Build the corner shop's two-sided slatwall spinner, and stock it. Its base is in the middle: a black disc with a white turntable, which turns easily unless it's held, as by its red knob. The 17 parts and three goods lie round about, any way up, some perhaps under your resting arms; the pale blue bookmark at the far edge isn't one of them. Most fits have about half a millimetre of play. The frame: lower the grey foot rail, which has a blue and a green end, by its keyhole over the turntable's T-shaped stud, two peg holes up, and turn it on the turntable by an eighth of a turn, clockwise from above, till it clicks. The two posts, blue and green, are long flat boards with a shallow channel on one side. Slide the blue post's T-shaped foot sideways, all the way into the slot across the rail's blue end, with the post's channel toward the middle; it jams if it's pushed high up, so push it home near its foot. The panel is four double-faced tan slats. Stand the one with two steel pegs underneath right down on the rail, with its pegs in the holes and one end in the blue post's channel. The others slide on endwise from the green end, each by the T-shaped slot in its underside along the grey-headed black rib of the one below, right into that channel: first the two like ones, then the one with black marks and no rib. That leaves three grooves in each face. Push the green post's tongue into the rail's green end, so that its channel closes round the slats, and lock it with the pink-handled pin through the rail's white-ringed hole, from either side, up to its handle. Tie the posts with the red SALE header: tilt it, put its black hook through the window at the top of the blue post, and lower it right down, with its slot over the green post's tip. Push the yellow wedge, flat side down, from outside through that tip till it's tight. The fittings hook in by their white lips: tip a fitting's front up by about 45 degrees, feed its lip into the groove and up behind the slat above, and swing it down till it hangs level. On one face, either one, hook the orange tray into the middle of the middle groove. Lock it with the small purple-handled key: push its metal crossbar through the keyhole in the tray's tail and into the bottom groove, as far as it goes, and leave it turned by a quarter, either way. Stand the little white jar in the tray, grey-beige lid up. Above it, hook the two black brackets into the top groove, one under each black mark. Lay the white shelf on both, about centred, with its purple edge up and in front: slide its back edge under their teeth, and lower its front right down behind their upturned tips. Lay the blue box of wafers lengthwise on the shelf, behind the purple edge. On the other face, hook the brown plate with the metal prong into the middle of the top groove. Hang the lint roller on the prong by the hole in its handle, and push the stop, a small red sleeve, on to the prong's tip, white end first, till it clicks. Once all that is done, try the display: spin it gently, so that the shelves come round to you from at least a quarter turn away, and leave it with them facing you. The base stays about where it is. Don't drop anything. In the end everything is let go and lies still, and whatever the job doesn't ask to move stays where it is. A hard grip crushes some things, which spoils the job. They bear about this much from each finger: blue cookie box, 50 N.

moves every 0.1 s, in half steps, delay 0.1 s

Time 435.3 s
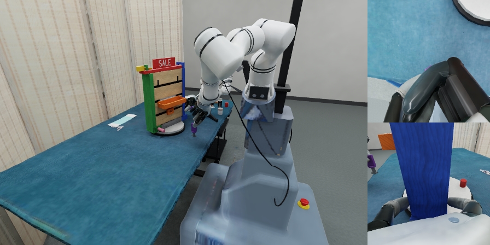C524 R492600529451525416415505552061e571525561 L510596455468595492533519592012e515506364

L468486519491532520493
L472488519493534521493
L478490516493534521493
L479490517493532521493
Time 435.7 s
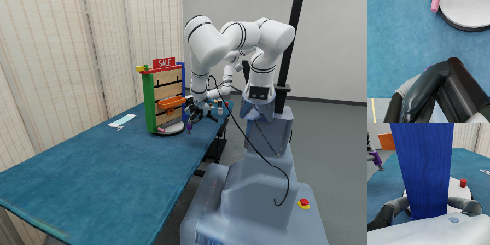C524 R492600529451525416415505552061e571525561 L505593459454589496550530582012e510499370

L481490518494532524493
L484492517496532524493
L488494517496532524493
L490496518496532524493
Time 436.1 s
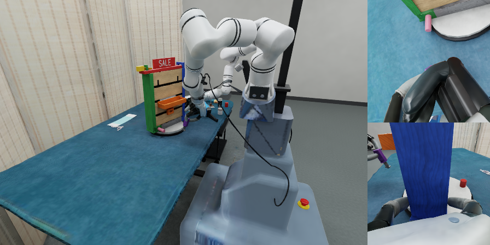C524 R492600529451525416415505552061e571525561 L501591463440580505561542567012e506496376

L493496517498532525493
L493496517498530525493
L497498516499530523493
L497498518500530526493
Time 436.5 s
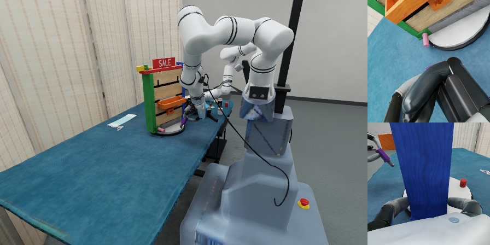C524 R492600529451525416415505552061e571525561 L500590467429567519566555552012e504494380

L499502517500528526493
L501500518502528527493
L504500517501528529493
L504502517501526529493
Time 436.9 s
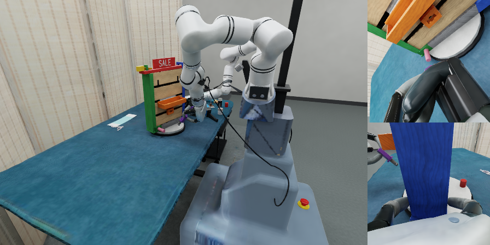C524 R492600529451525416415505552061e571525561 L499590470422552535563568539012e502492385

L505502519501526529493
L504502517501526529493
L504502517502526531493
L504504515502524531493e492488588
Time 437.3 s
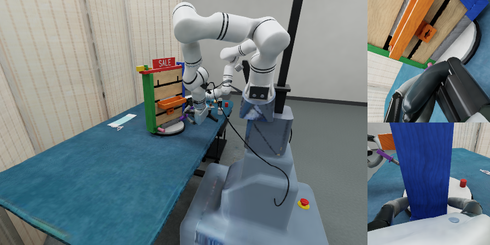C524 R492600529451525416415505552061e571525561 L499590473421534550552580528012e500489397

L505506513500522530493e496498585
L504504515501522533493
L502508512502518531493
L503508512500518530493
